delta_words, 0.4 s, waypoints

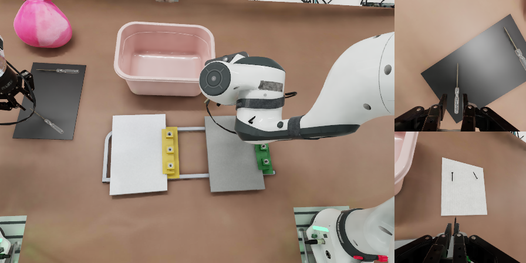R 215 737 427, 38 84 38, 90 -43 5, 5. L -443 742 371, 0 100 0, 56 -1 83, 27. Camera 859, 9 92 37, 99 -10 0

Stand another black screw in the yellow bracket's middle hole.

R left 44 up 19 near 62 tipnear 8 ccw 47 tipright 25 close 5 L open 1
